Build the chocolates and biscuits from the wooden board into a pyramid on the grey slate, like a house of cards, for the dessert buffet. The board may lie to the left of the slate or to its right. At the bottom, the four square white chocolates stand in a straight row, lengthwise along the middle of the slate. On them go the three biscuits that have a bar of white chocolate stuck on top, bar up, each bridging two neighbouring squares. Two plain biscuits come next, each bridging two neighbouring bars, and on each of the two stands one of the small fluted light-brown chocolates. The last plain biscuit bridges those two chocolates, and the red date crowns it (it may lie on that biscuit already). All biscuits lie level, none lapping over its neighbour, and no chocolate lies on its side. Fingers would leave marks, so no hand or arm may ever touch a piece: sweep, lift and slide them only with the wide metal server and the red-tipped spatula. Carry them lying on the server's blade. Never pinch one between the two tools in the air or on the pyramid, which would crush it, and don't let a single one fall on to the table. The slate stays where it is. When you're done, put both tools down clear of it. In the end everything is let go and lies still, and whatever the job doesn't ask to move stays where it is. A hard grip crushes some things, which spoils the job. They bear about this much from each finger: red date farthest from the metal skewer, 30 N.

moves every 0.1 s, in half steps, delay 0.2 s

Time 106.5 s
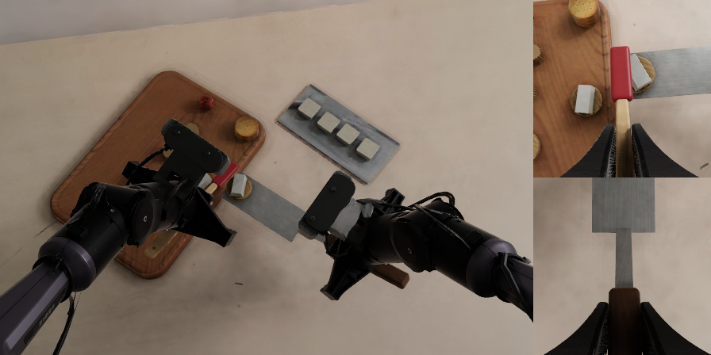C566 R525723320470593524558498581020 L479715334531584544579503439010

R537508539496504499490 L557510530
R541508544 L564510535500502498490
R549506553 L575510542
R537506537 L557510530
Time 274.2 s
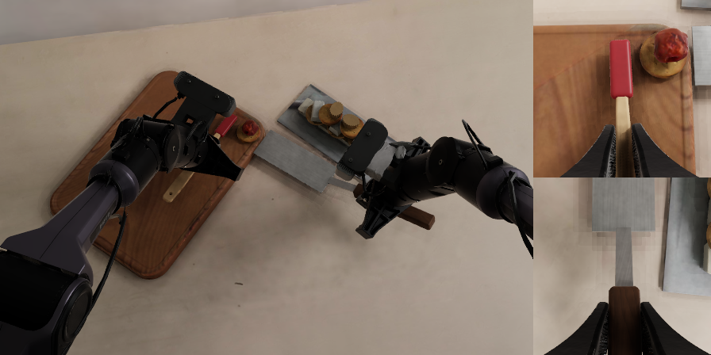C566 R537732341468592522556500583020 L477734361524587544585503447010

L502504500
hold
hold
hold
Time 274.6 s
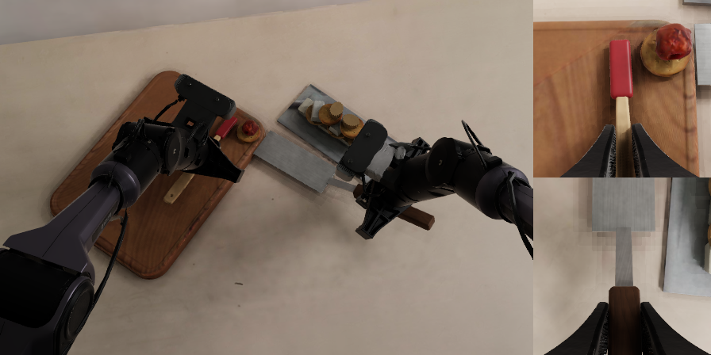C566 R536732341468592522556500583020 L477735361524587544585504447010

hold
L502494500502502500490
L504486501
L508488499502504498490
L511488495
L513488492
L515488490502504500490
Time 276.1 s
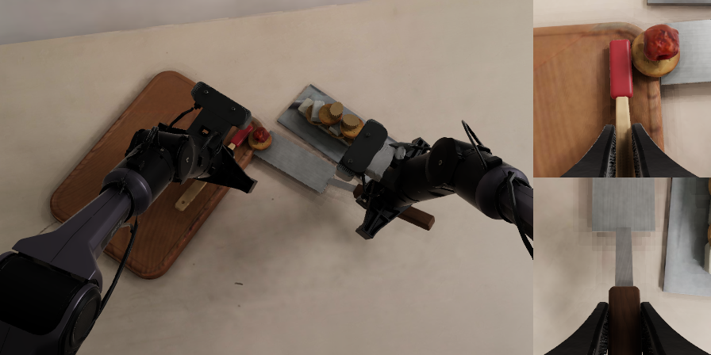C566 R537732341468592522556500583020 L483735358527586543581503442010

L515488492
L513488492502504500490
L509488495
L504488497
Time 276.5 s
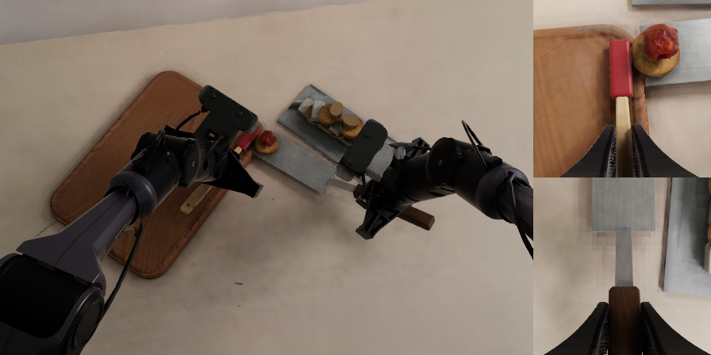C566 R537732341468592522556500583020 L486735356528586542580503440010

R500498500 L498486502
R498496500 L491484505
R498492500 L487478508
R498488500 L485472510502496500490
R498484500 L487466508
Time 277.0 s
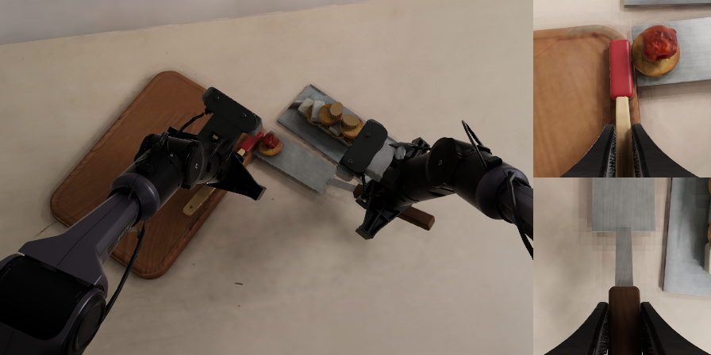C566 R537732341468592522556500583020 L486735356528586542580503440010

R498478500 L489460509
R498480502 L489466509
R497482504 L489474507
R497484504 L491480507
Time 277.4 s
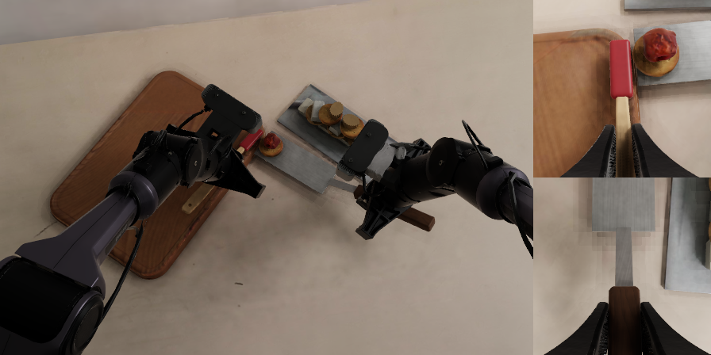C566 R537731340468593521557501582020 L486732356528587542580503440010

R497486504 L489482507
R497486504 L489482507
R497488504 L489482507
R498492502 L493484507
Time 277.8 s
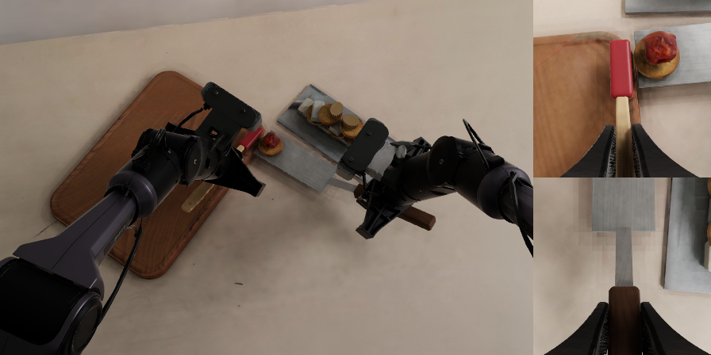C566 R537730341468592521557501582020 L486732356528587542580503440010

L495490505
L498496502
hold
hold
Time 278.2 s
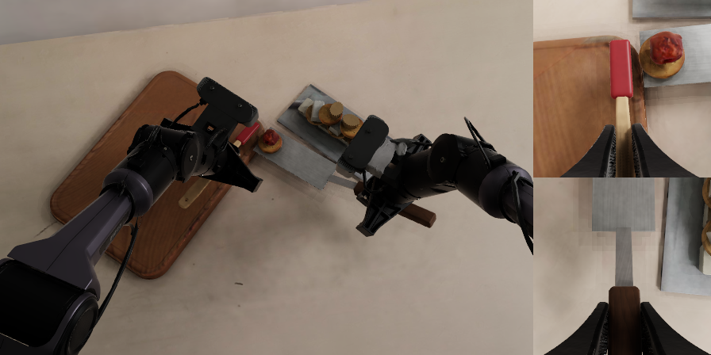C566 R536729341468592522556500583020 L485730357527586543580504441010

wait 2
R500484500 L500476500
R500470500 L500450498
R504444503498500498490 L510408497
R509426505 L521378497
R521426509497504496490 L543384494500502498490
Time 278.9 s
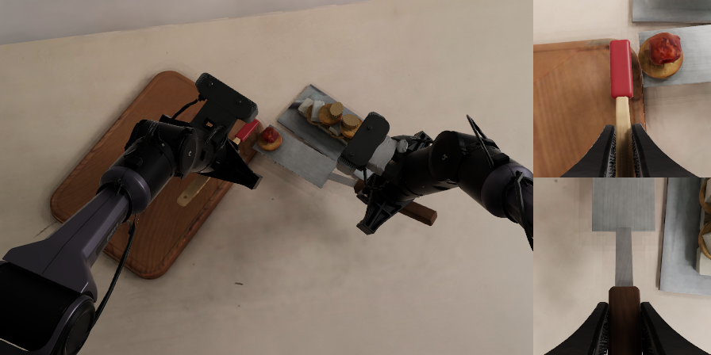C566 R536725341468592522556500583020 L485723357527586542581504441010

R534436515497506496490 L566404489
R542460518495508495490 L587450483498506500490
R544478520495508493490 L593484482498506500490
R538490517495506493490 L583512485496506501490
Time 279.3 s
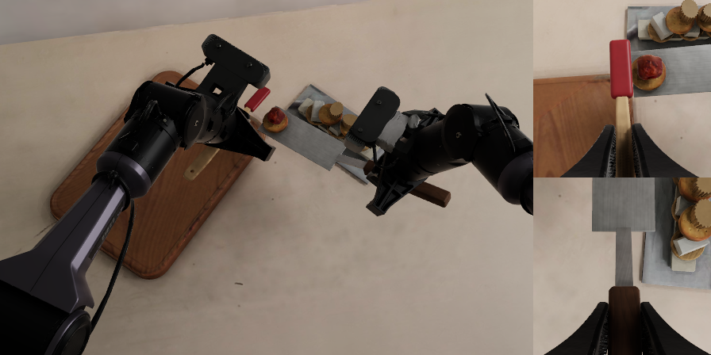C566 R540713344471593521557500582020 L493703357529585545581504441010

R538494519495506493490 L582520487496504501490
R540498521495506495490 L584516489496504501490
R540500521495506495490 L582512491
R540502521495506495490 L582522489498504502490
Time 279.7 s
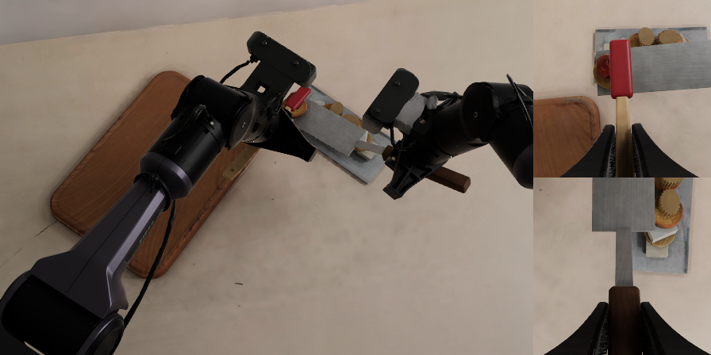C566 R546710347474594521560499580020 L506704356530585543579503439010

R540504521493504495490 L584534487
R536506519493504495490 L578540488498504502490
R528510514495504495490 L564554488
R521514509495504495490 L545560492
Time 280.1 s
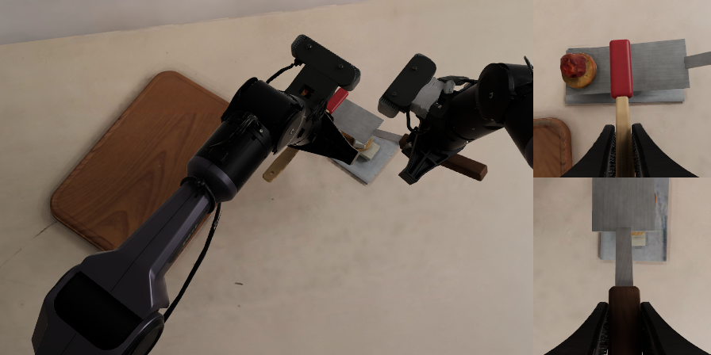C566 R552709351477595519562499578020 L519706355531585543578503438010

R515516506 L531554494
R514514502 L522536499
R512512498 L516522500
R517512492 L510520499
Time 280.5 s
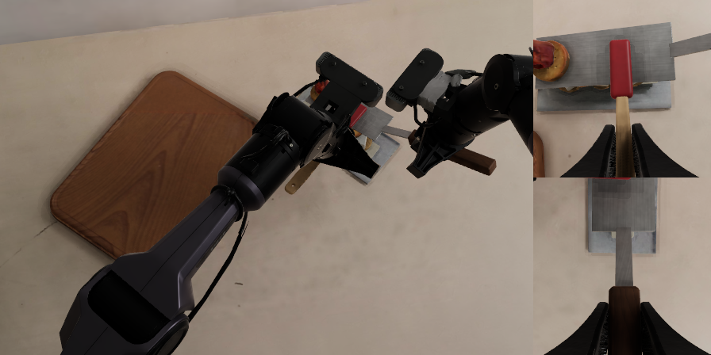C566 R554710352479596518563499578020 L524713354530586542578503438010

R522514487 L508520501
R522514483 L506524501
R522512485 L504524501
R518508488 L502524500
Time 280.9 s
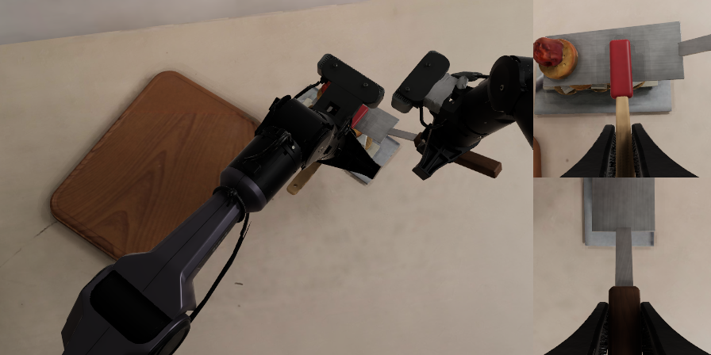C566 R556710351480596517564499577020 L524714354530585542578503438010

R515508490 L502522502
R513508490 L502518502
R511506493 L504516503
R509506495 L504518503
